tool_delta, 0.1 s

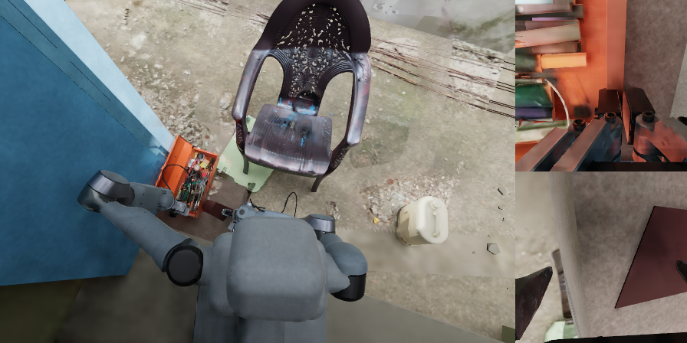R -154 1452 174, -34 94 10, -89 -35 30, 101. L -426 1375 184, -2 100 -7, -27 -7 -96, 4. Camera 1239, 0 96 29, 100 0 0

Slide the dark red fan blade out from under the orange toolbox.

R499512509505499500500 L500500500500500500496
